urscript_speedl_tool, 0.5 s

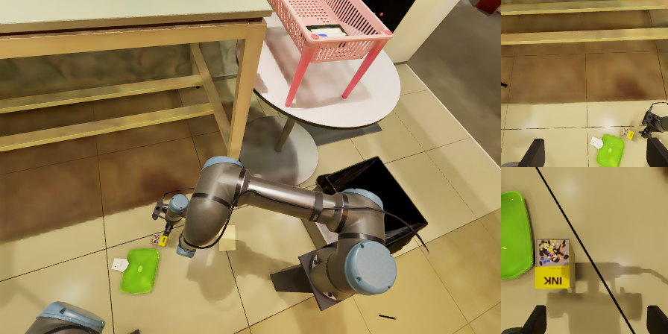R -236 1253 303, -28 96 -6, 17 11 98, 87. L -523 341 109, -17 88 45, 94 1 33, 88. Camera 1394, 13 87 47, 99 -15 0

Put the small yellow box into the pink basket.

speedl(in_tool([0.022, -0.086, 0.080, -0.01, 0.02, -0.02]), a=5) # right
rq_move(0) # right
speedl(in_tool([0.000, 0.000, 0.000, 0.00, 0.00, 0.00]), a=5) # left
rq_move(0) # left
